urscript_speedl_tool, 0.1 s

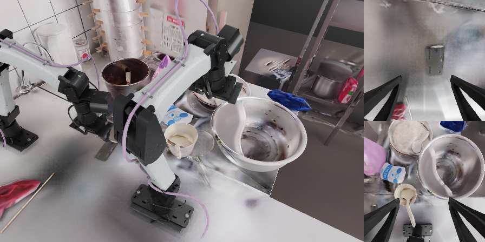R 118 489 597, 21 89 40, 89 -1 -45, 90. L -311 705 616, 2 100 4, 93 -1 -37, 90. Camera 783, 1 71 70, 100 -2 0

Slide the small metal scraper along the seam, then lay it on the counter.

speedl(in_tool([0.000, 0.000, 0.000, 0.00, 0.00, 0.00]), a=5) # right
rq_move(0) # right
speedl(in_tool([-0.017, 0.022, 0.019, 0.03, -0.04, -0.01]), a=5) # left
rq_move(0) # left
